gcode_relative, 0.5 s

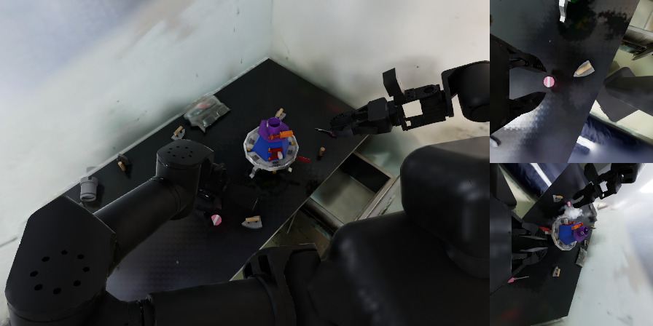R 420 -43 182, 35 74 -58, 91 -42 0, 21. L 288 344 47, -1 0 -100, -81 58 1, 49. Camera -29 326 767, 54 -12 -83, -21 -98 1

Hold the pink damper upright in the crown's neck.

T1 G91 G1 X0.0 Y0.0 Z0.0 A0.0 B0.0 C0.0 S21.2
T2 G91 G1 X0.1 Y0.2 Z-5.3 A0.1 B-0.6 C-0.1 S50.1
